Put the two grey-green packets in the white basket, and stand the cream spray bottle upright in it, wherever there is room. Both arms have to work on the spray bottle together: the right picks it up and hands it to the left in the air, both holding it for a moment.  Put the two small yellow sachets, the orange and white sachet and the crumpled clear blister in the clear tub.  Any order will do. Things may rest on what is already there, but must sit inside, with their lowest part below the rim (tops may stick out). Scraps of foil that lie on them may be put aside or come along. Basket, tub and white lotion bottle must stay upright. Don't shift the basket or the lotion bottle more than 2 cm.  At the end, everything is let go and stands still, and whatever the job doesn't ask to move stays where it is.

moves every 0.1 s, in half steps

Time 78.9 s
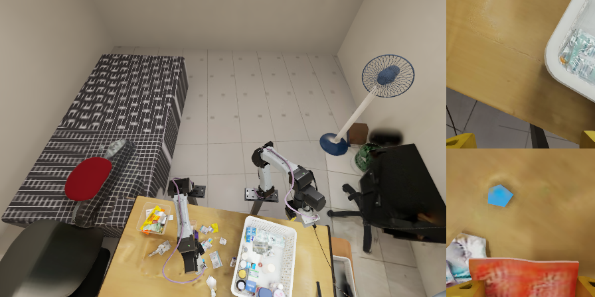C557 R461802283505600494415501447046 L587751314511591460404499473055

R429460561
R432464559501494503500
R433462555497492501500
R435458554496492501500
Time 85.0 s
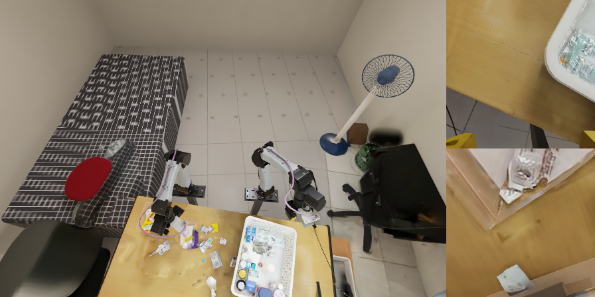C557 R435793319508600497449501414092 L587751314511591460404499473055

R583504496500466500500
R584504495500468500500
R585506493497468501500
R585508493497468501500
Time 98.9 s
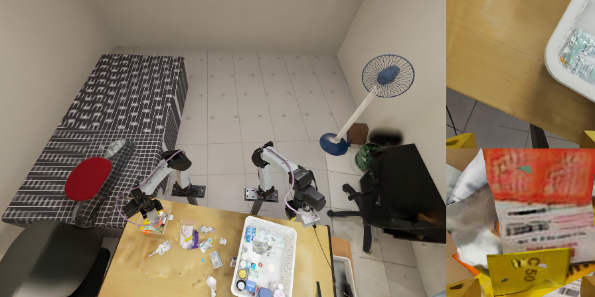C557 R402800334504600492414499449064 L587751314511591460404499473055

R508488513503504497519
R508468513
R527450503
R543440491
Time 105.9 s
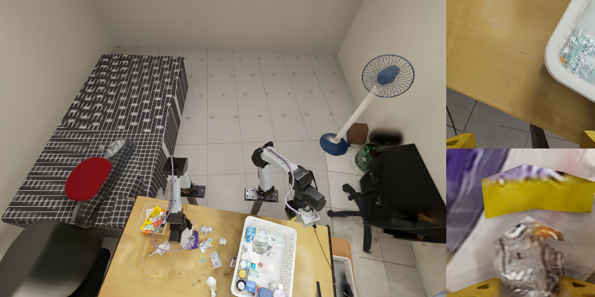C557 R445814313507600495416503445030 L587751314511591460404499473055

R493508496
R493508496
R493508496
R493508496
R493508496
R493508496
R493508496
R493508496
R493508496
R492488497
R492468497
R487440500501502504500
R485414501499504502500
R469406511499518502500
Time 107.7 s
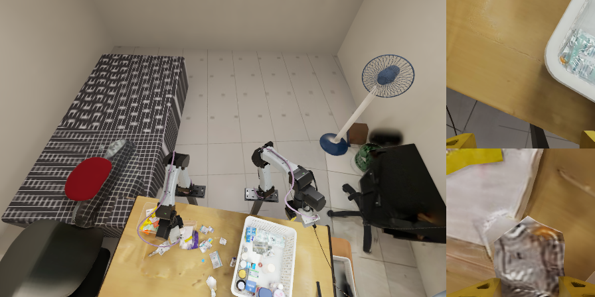C557 R435798313503600492408500461030 L587751314511591460404499473055

R423460540503554499500
R420468536500552500500
R421472535497550501500
R420478532497550501500
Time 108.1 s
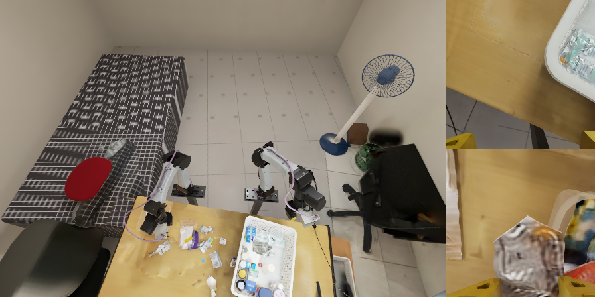C557 R422796319502600494401501489030 L587751314511591460404499473055

R418482530497548501500
R422486524497544501500
R432494521498538499500
R446498516500530500500
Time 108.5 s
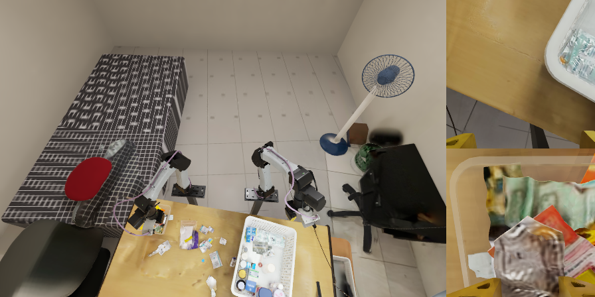C557 R408796324500600494401501515030 L587751314511591460404499473055

R459504509497522501500
R465506503495516503500
R470508501495512503500
R476512502497510501500
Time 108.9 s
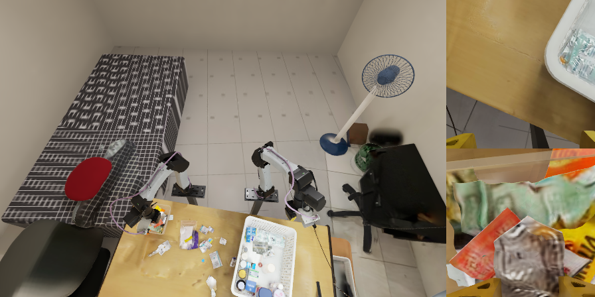C557 R403797325499600493403500523030 L587751314511591460404499473055

R486510504498508499500
R490512505498506499500
R494512506
R496516507
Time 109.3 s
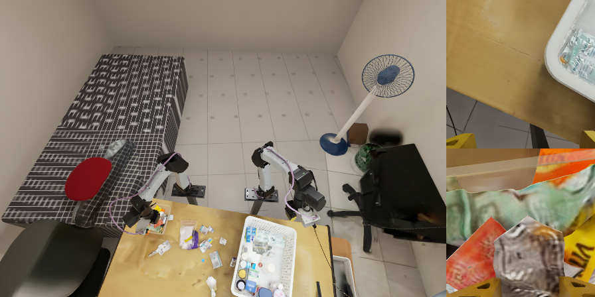C557 R402799325498600493403500525030 L587751314511591460404499473055

R494518506
R496514507
R496508505
R499502504
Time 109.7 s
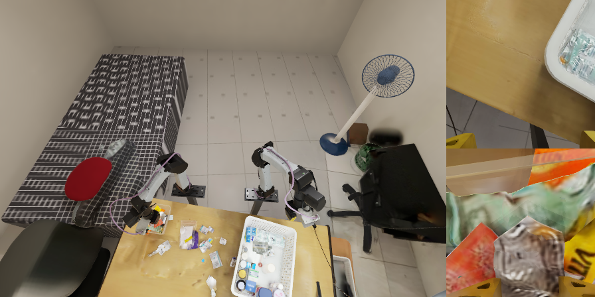C557 R401801325498600493403500526030 L587751314511591460404499473055

R499500504
R501500504
R500500506
R500500506
R500500506
R502500507
R502500507
R503500505
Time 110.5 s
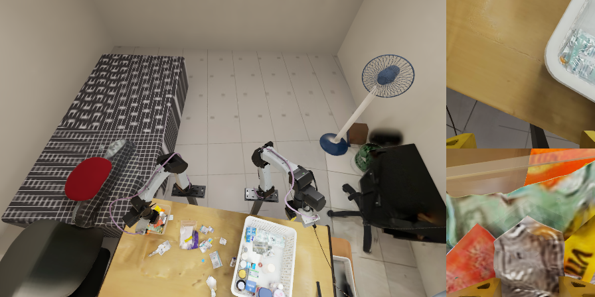C557 R401801325498600493404500526030 L587751314511591460404499473055

R503500503
R503500503
R503500503
R503498503501500498531
R503498503501500498531
R503480503501500498517
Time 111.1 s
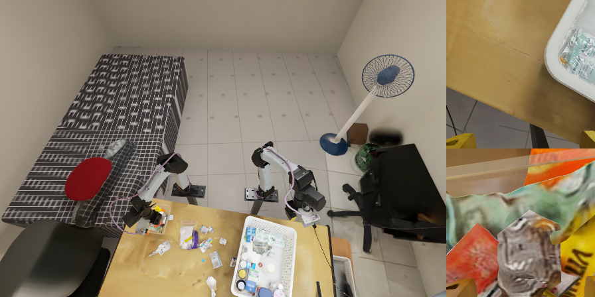C557 R401801325498600493404500526059 L587751314511591460404499473055

R503464503
R518444496500508500500
R532432486497514501500
R556446479497524501500
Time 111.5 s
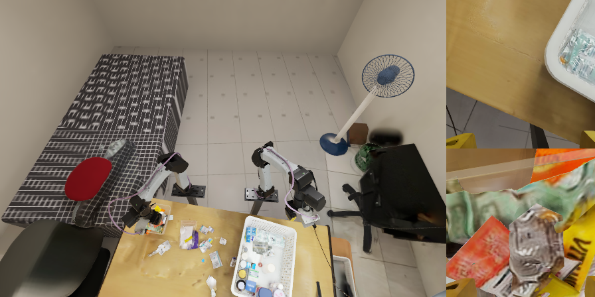C557 R403796324498600493404500529059 L587751314511591460404499473055

R572460474500530500500
R577478473500536500500
R575486472500542500500
R572490474499546502500
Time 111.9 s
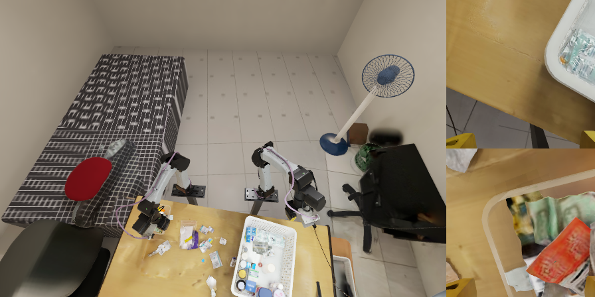C557 R416794318498600494408501539059 L587751314511591460404499473055

R572494476499548502500
R571498477499548502500
R569500477499548504500
R568504474499546504500
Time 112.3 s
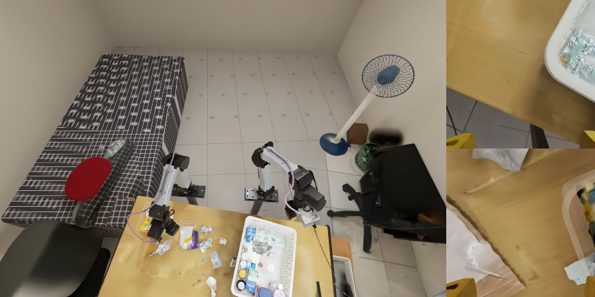C557 R429794313497600494416501554059 L587751314511591460404499473055

R567508470499546504500
R564510467499546504500
R558506467499544504500
R538498468494536504500
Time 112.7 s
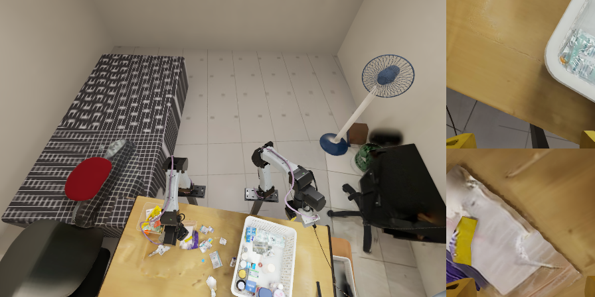C557 R440798310496600498424499565059 L587751314511591460404499473055

R530492468492532504500
R525492470494528506500
R524494472494524504500
R521494475494520504500
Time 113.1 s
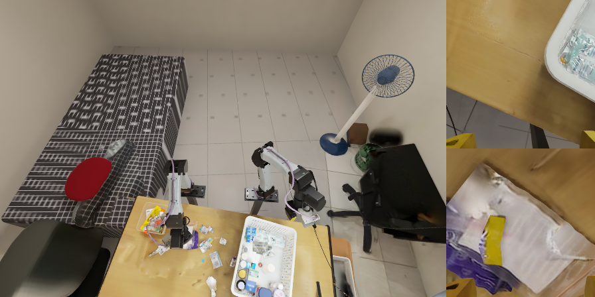C557 R446798307496600498433499574059 L587751314511591460404499473055

R515492480494518504500
R511490480494512504500
R509490480494510504500
R508492482496510505500
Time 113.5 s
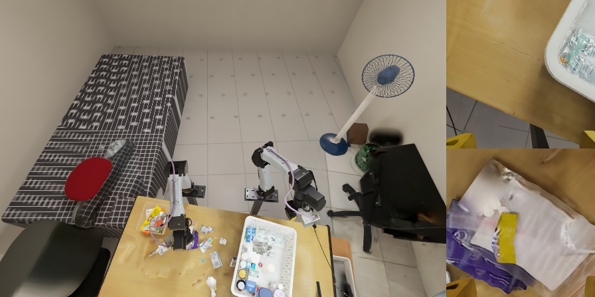C557 R448799305496600498437499578059 L587751314511591460404499473055

R510492482496510505500
R513492481496510505500
R507490485496508505500
R502490488494506504500
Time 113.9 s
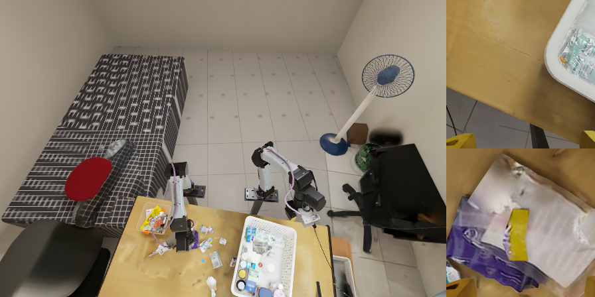C557 R451799304496600499440499580059 L587751314511591460404499473055

R497488491494504506500
R497488491496502507500
R496488492496502505500
R496488492496502505500
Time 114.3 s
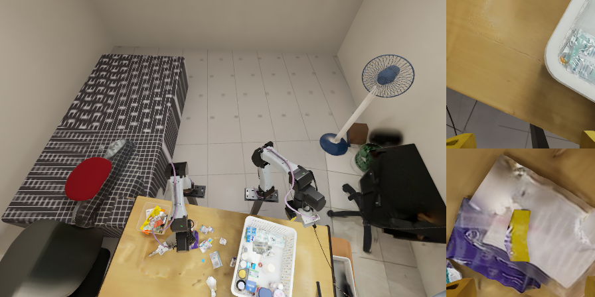C557 R451799304495600498441499580059 L587751314511591460404499473055

R496488492496502505500
R496488492496502505500
R496488492496502505500
R496488492496502505500
R498490493
R499494497
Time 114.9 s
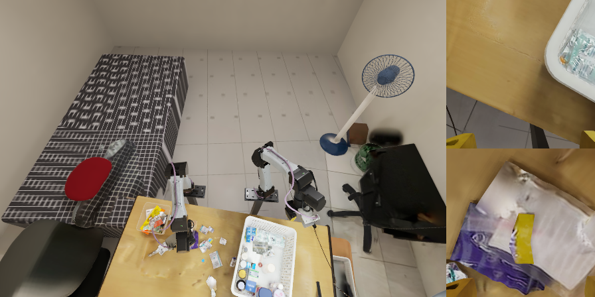C557 R451798303494600496441499581059 L587751314511591460404499473055

hold
R499498504
hold
hold
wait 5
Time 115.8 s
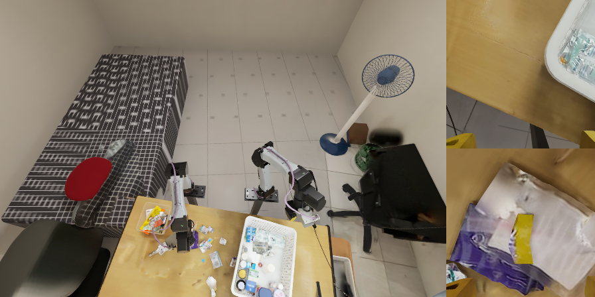C557 R451798303493600497441499581059 L587751314511591460404499473055

hold
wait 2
R504516499498498499495
R509532499498498499495
R514556496498500499495
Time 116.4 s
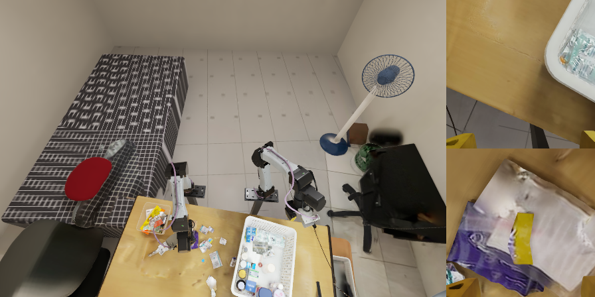C557 R451800303493600497441498581055 L587751314511591460404499473055

R516572495498500499495
R511560491498500499495
R508554490498502499495
R506546489496502499495
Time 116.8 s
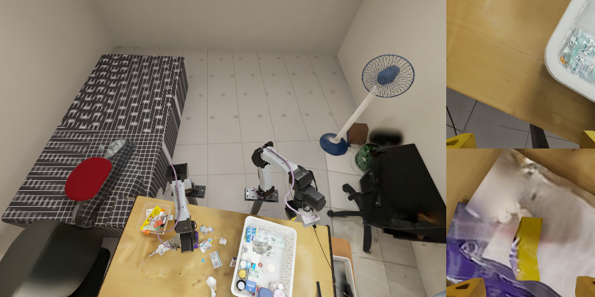C557 R453807303493600496441499580048 L587751314511591460404499473055

R504546493498502499495
R503548497500500500495
R500546500500500500495
R499542502500500500495
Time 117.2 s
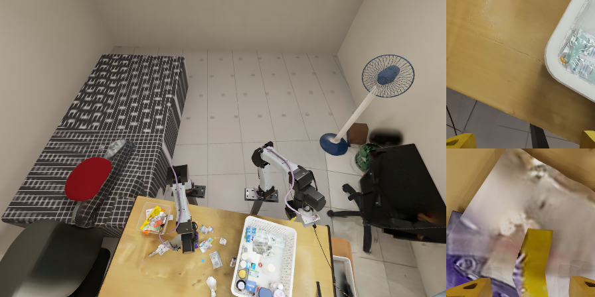C557 R453812303493600496441499581041 L587751314511591460404499473055

R499538504500500500495
R499532504500500500495
R499526504500500500495
R498526506502500501495
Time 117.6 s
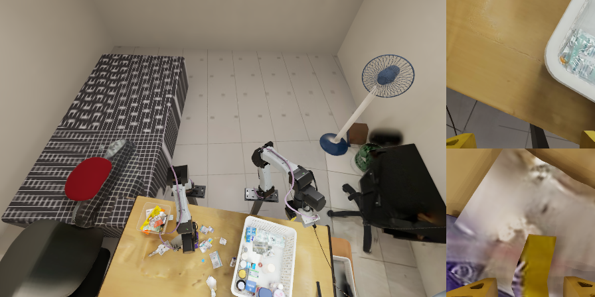C557 R454814303493600495441500580035 L587751314511591460404499473055

R497526508504500499495
R497526509504502499495
R496524511504502499495
R496524511504502499495
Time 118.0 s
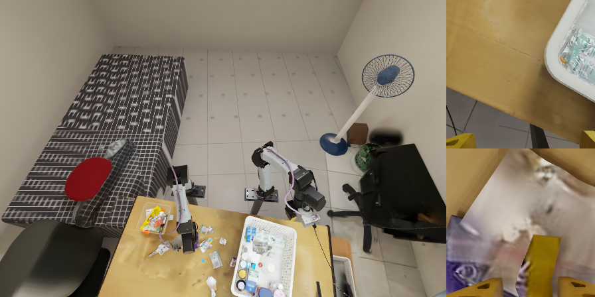C557 R454814302493600494441501580029 L587751314511591460404499473055

R496524511504502499495
R496524511504502499495
R496522511506502500495
R498522512506500500495
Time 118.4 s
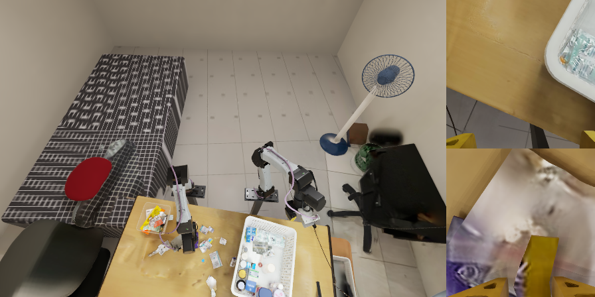C557 R454814302493600493441501580024 L587751314511591460404499473055

R498522512506500500495
R497514508506500500495
R497508503506500500495
R499508504506500500495
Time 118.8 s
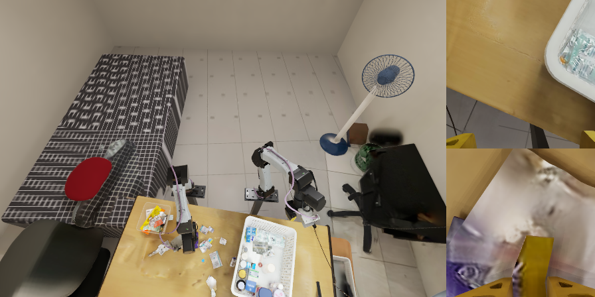C557 R454814302493600493441501580018 L587751314511591460404499473055

R499508504506500500495
R499508504506500500495
R499508504504500499495
R499508504504500499507
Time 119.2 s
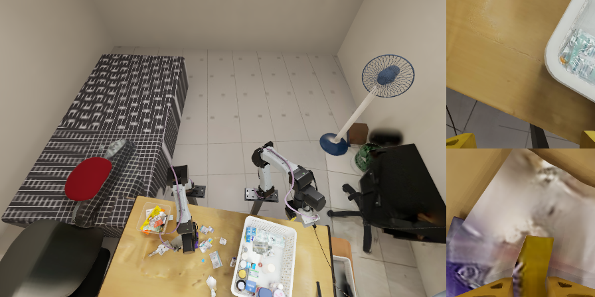C557 R454814302493600494441501581018 L587751314511591460404499473055

R499508504
R499508504
R499508504
R499508504
R499508504
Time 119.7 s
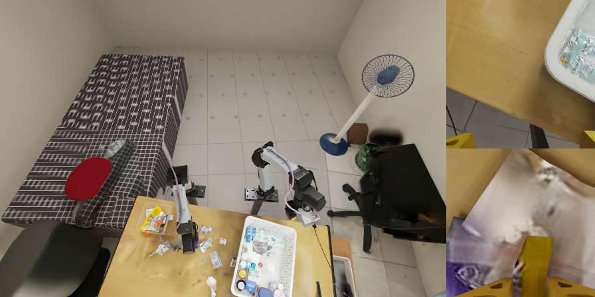C557 R454814302493600494441501581018 L587751314511591460404499473055

R501508504
R501508504
R501508504
R503488505
R503470505
R499442508
R496418507
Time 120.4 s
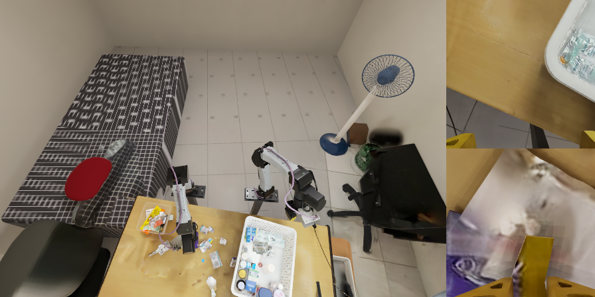C557 R454811303493600497441498580018 L587751314511591460404499473055

R480410516
R463410530
R444428547
R438442553
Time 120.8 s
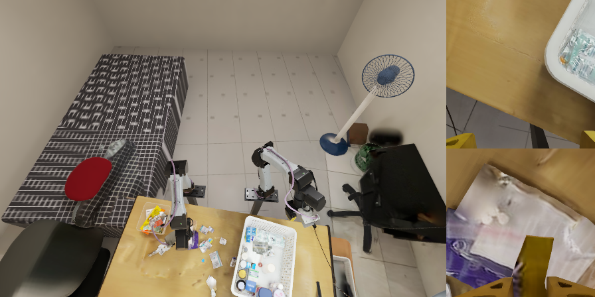C557 R447800306492600496443499582018 L587751314511591460404499473055

R437456555
R437468561503494499500
R437476561503492499500
R438480559501492498500
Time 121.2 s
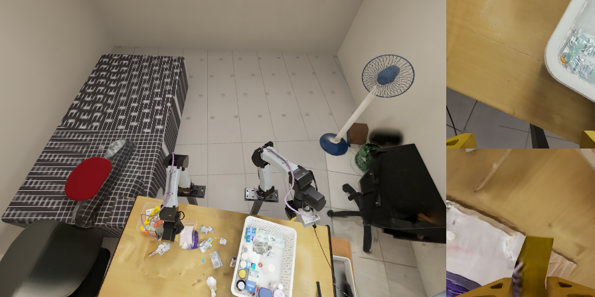C557 R435796314492600497444498583018 L587751314511591460404499473055

R439484557499490497500
R439486555499490497500
R440490554497488497500
R440492552497488497500
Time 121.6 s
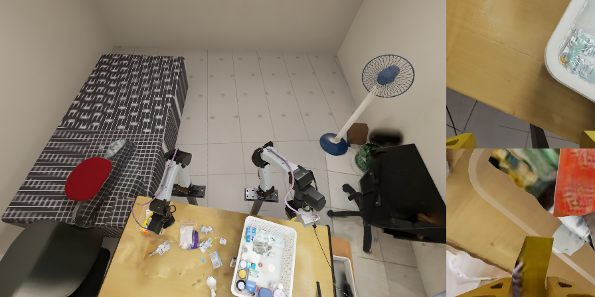C557 R423795323492600499446497584018 L587751314511591460404499473055

R446496547497486497500
R455498540494486498500
R466500531494486498500
R477506520492486499500
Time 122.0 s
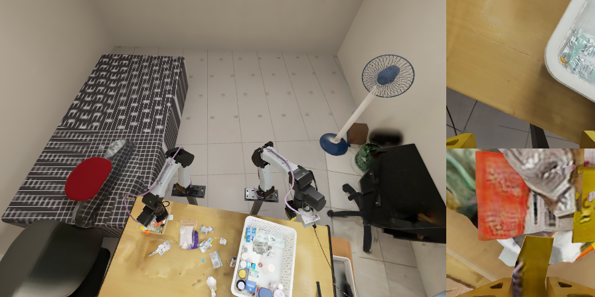C557 R415796331494600500445496583018 L587751314511591460404499473055

R482510509492488499500
R487512502489490501500
R488510498489492503500
R491504495489494503500
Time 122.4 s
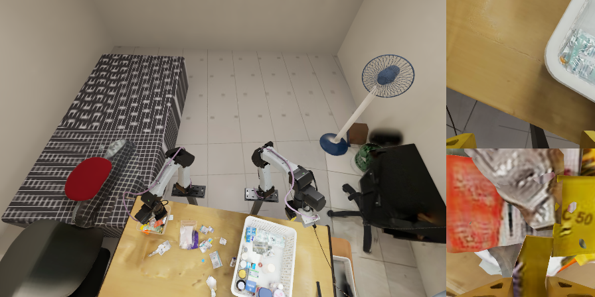C557 R413799333494600501442496582018 L587751314511591460404499473055

R492504493489496503500
R492504491489496503500
R494508492489496501500
R494510492491496501500
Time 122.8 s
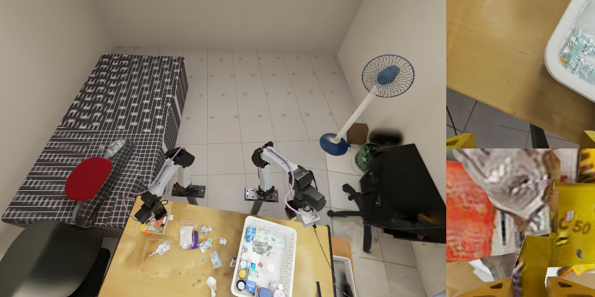C557 R412801334494600500442496581018 L587751314511591460404499473055

R496506492491498501500
R497502491491498501500
R499500491491498501500
R499498491492498499500
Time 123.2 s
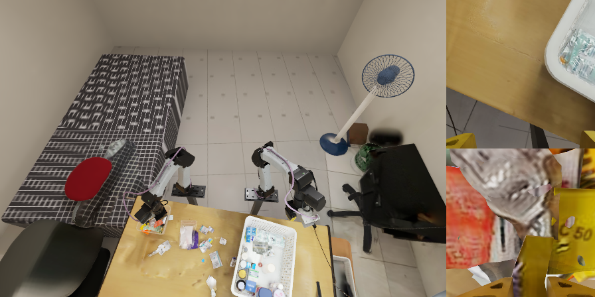C557 R411801334493600499441497581018 L587751314511591460404499473055

R498498493492498499500
R500498494492498499500
R501498492494498500500
R501498492494498500500
R501498492494498500500
R501498492492498499500
R501498492492498499500
R501498492492498499500
R501498492494500500500
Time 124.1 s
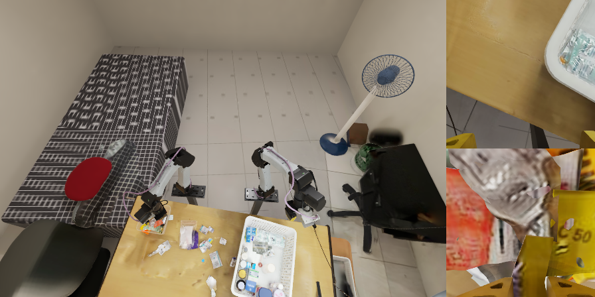C557 R411801334494600499441497581018 L587751314511591460404499473055

R501496492494500500514
R502494494494500500513
R502478494494500500507
R502460494
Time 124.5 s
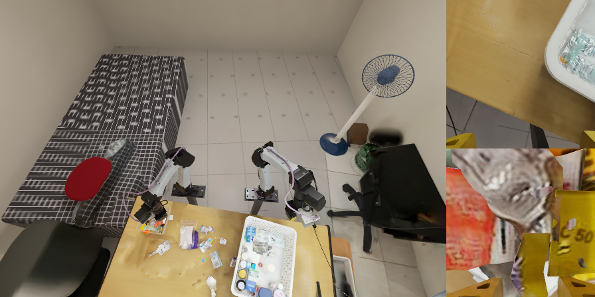C557 R411801334494600499441497581030 L587751314511591460404499473055

R500434494
R498410493493500502500
R501400496493500502500
R507402504
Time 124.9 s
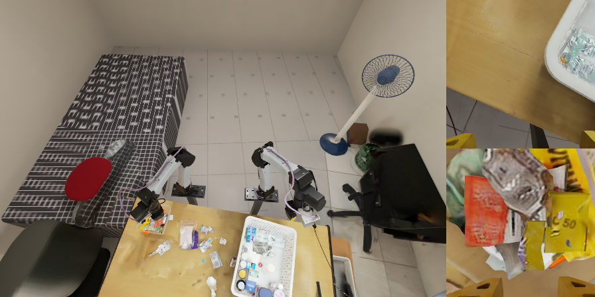C557 R410791331492600497441498581030 L587751314511591460404499473055

R511420510
R513438511
R513460511
R510474508
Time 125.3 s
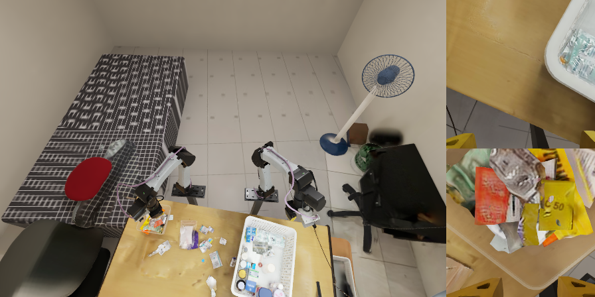C557 R410782332493600497441498581030 L587751314511591460404499473055

R507482504
R504484499
R503484497
R501484496493500502500
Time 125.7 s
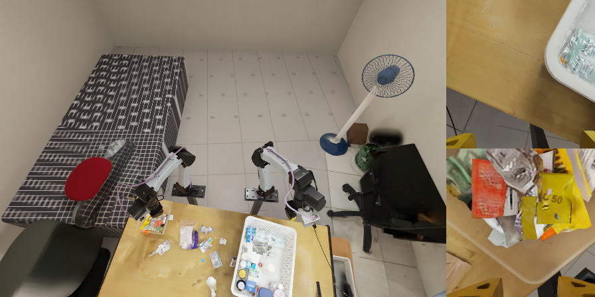C557 R411782333494600499441498581030 L587751314511591460404499473055

R501484496493500502500
R501484496493500502500
R501484496493500502500
R501484496493500502500
R499484496
R499488497
R501494498
